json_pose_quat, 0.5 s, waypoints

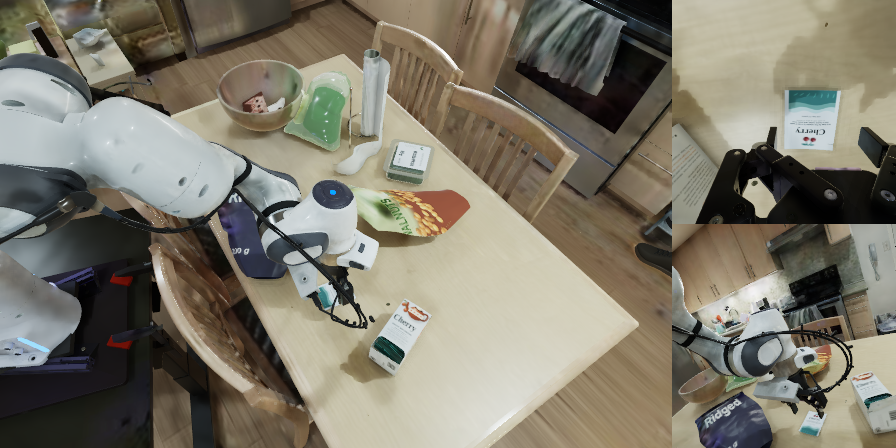R 622 -71 40, 0 0 -100, -13 99 0, 88. Camera 502 -491 915, 16 55 -82, 96 -28 0
{"arm": {"position": [0.622, -0.071, 0.040], "rotation": [0.000, 0.067, -0.998, 0.001], "gripper": 0.088}}

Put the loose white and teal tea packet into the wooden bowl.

{"arm": {"position": [0.616, -0.076, 0.012], "rotation": [0.002, 0.062, -0.998, 0.001]}}
